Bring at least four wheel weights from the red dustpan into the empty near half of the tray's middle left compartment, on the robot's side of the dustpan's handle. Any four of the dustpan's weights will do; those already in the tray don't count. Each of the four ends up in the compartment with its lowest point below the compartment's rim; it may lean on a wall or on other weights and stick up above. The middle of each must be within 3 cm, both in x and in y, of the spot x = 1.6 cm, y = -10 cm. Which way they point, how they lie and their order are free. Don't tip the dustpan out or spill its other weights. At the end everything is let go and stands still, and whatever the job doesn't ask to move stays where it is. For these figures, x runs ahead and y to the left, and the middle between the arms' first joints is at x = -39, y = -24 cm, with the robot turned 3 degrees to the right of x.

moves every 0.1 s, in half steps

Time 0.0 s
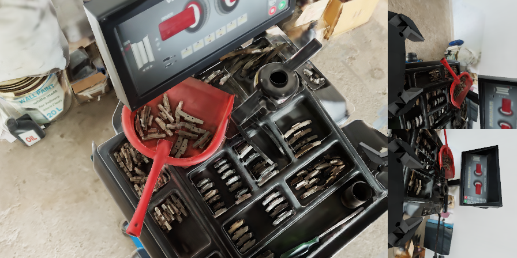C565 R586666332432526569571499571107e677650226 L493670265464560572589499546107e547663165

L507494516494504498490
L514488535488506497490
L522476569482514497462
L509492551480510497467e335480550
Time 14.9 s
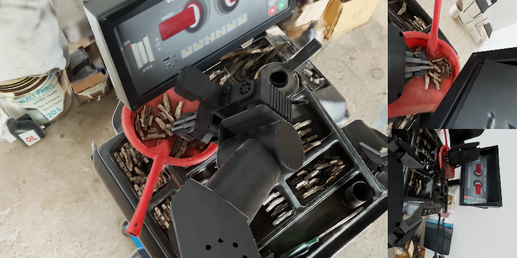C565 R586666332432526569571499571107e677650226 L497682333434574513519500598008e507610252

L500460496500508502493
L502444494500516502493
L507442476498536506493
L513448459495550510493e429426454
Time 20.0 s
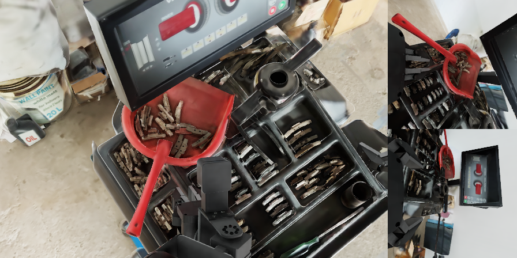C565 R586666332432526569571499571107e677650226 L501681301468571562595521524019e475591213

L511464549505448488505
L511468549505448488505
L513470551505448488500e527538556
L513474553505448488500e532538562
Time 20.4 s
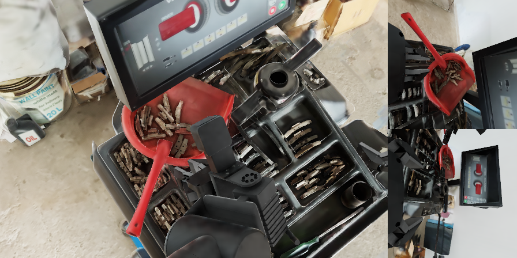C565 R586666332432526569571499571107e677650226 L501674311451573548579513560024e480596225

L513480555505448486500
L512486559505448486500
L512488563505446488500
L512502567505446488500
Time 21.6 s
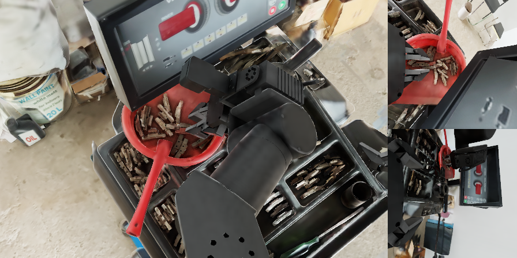C565 R586666332432526569571499571107e677650226 L505679335443582509516500599024e510609254

L496494502
hold
hold
hold
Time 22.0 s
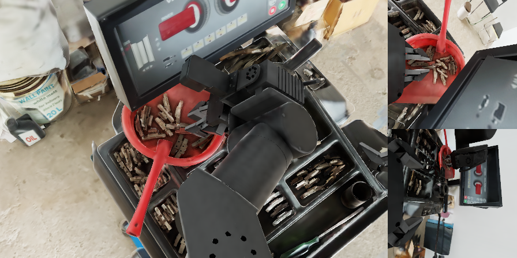C565 R586666332432526569571499571107e677650226 L505679335442581510516500599024e510609254

hold
L498514498510494501500
L500526496520488499500
L504534492512492497500
L504528494
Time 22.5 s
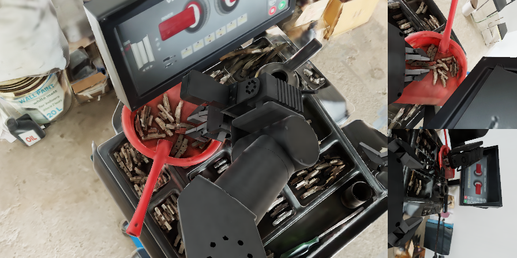C565 R586666332432526569571499571107e677650226 L505683335442580514511491599024e510612254

L500514498500500500492
L498508500500500500492
L500506500500500500489e506490506
L500504500500500500493e505486508
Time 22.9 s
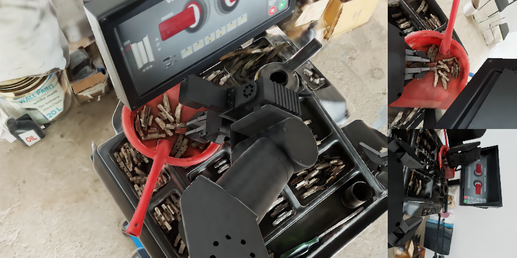C565 R586666332432526569571499571107e677650226 L504685334443581513510491599015e510612254

L500496504500500502492
L500498502500500502495
L500500502500500500490
L500500500500500500491
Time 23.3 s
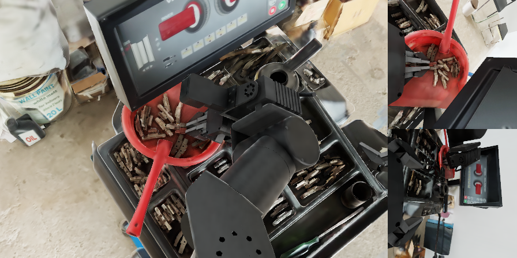C565 R586666332432526569571499571107e677650226 L504684334442580513510491599009e511611254

L500500500500500500492
L500500500500500500492
hold
L500490500
L500482500
L500458498498510500492
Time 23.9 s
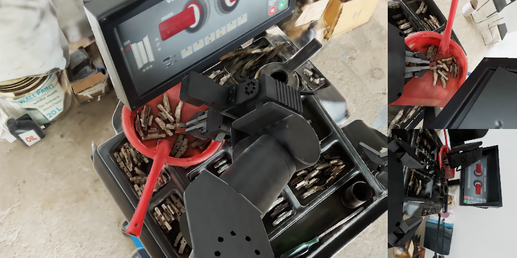C565 R586666332432526569571499571107e677650226 L505682334442581513512492599009e509609254

L502440494498520502492
L501438476496538504492
L503450458494552506492
L499468444492556507492
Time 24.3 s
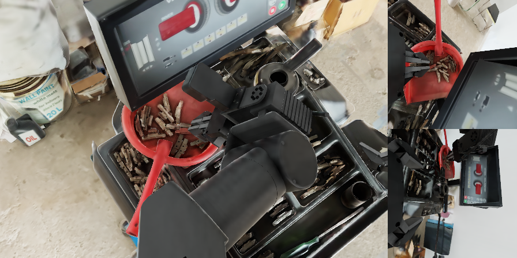C565 R586666332432526569571499571107e677650226 L506672329446580527540496591009e497598246

L499476444492556507492e432434438
L502486442492556505492e442438436
L500488442492556507492
L500494438492556507492
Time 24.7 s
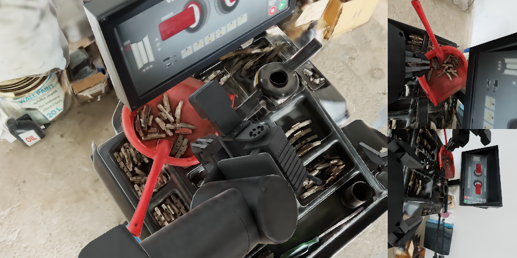C565 R586666332432526569571499571107e677650226 L508670318458580543574504567009e485588234

L502500436492556507492
L500508440492546505492
L499516444494538506492e471492444
L498512468496520502492e482504465
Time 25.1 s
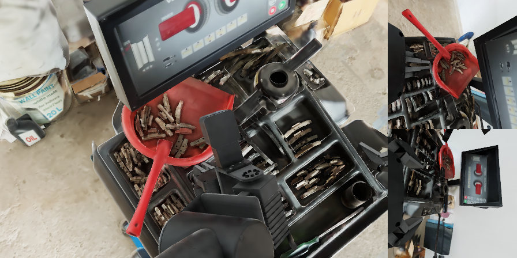C565 R586666332432526569571499571107e677650226 L509672307469581551591510541009e479583223

L499508486
hold
hold
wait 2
L497504482500510500492
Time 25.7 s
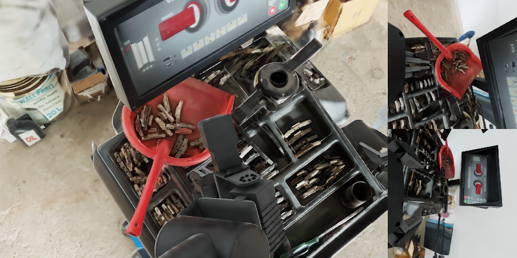C565 R586666332432526569571499571107e677650226 L509673306471581551592509538009e478583220

L494506466498518500492
L487522445494532498492
L486534441492544496493
L480548441490546495492
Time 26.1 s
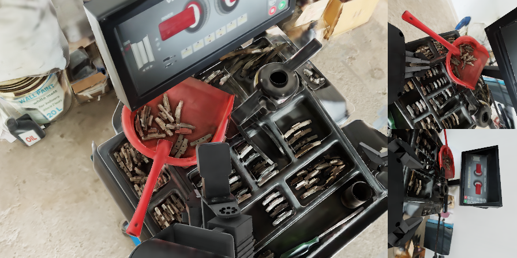C565 R586666332432526569571499571107e677650226 L508678296488584553599507512009e475582211

L483552451490548495492e487510453
L482556459490548497492e490518467
L486562463490546495492
L490570465490546495492
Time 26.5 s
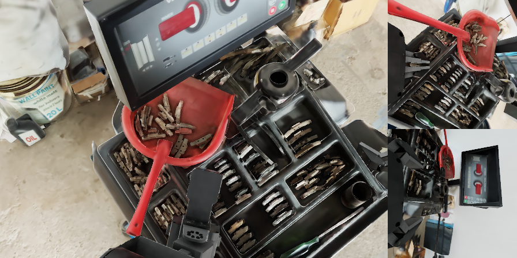C565 R586666332432526569571499571107e677650226 L507689289510587549597503475009e473584206

L490576465490546495492
L494566474492534498492
L493554482496520500492
L499534490498508500492e500526502
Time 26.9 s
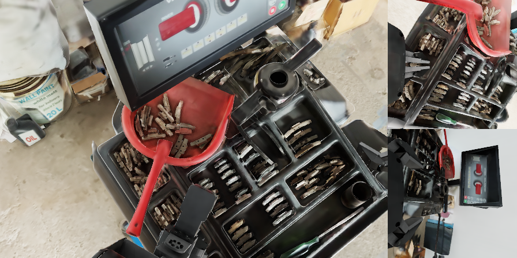C565 R586666332432526569571499571107e677650226 L505701285521588542589501455009e473588208

L500522494e498520498
L504508500500500498514
L500504500500500500512
L500500500500500500509
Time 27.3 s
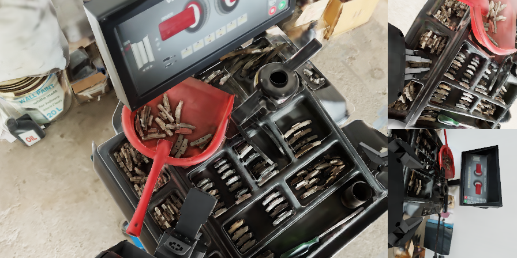C565 R586666332432526569571499571107e677650226 L506703284521588542589500454018e473590207

hold
hold
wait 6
L500482504498504504500
L500466508496510506500
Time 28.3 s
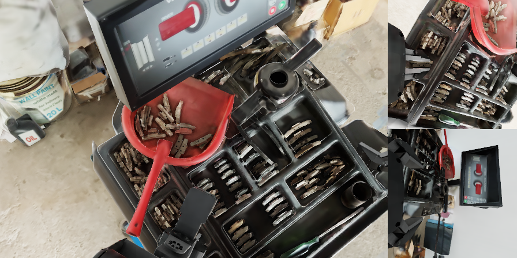C565 R586666332432526569571499571107e677650226 L505701284521589540588500453018e474588209

L502438530489522513500
L499420546483532523500
L498410572482540529500
L495416576480542531500e560432596
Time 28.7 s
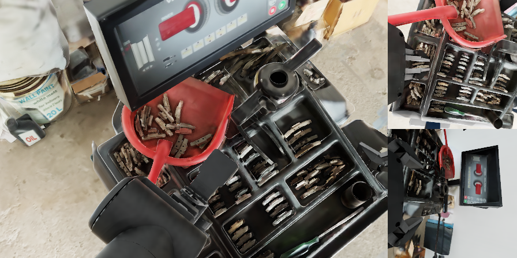C565 R586666332432526569571499571107e677650226 L505687292515596522575504434018e481575222

L497426578478542533500e570448598
L501434578478542531500
L501448584478542531506
L499456588478542531505
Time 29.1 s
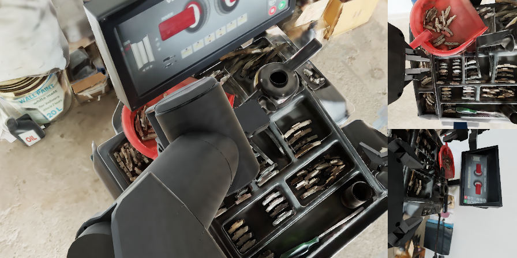C565 R586666332432526569571499571107e677650226 L505675307498600503551504414021e496569241

L498482594476542531500
L498500600476540531500e571580581
L501530580480532525500e527626552
L514556559485522513500
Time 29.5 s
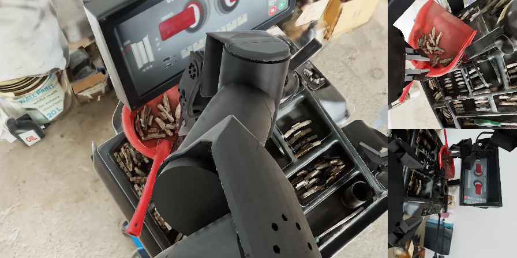C565 R586666332432526569571499571107e677650226 L502673325475596492526499403023e508580254

L518558527490512503500
L520546507494504498500
L508520504
L506510502
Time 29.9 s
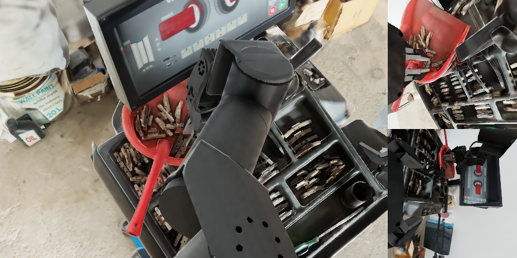C565 R586666332432526569571499571107e677650226 L504680327474596489522495403023e509594256

L504504500
hold
hold
L500512500
L500522500
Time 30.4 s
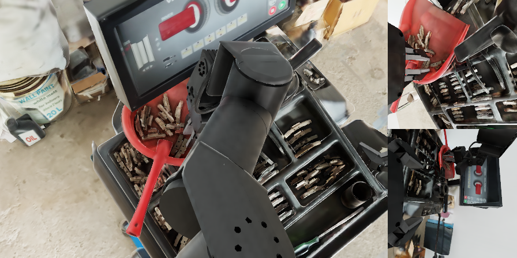C565 R586666332432526569571499571107e677650226 L504681328474596490522496403023e509596256

L502526498
L502524498
L502518498
L502514498
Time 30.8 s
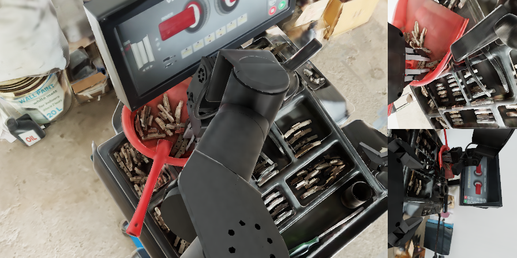C565 R586666332432526569571499571107e677650226 L505685327474596490522495403023e510600256

L502508500500500500493
L500504500500500500493e496520496
L500502500500500498490e496520494
L502506496498498496493
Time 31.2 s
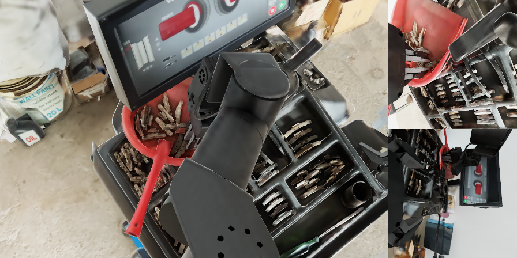C565 R586666332432526569571499571107e677650226 L505686328474596489522495402014e509602255

L500504498498498500493
L498502500500500500495
L500500500500500500489
L498500498500500500490
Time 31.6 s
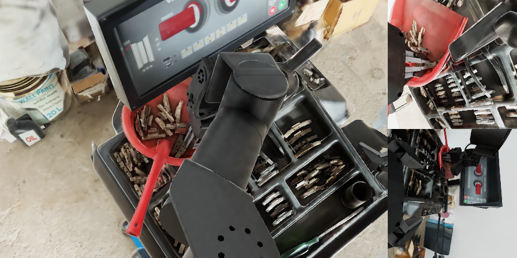C565 R586666332432526569571499571107e677650226 L505686328474596489522495403009e509603255

L500500500500500500492e496510496
L500502500500500500492e498510496
L502504498500500498492
L498492500
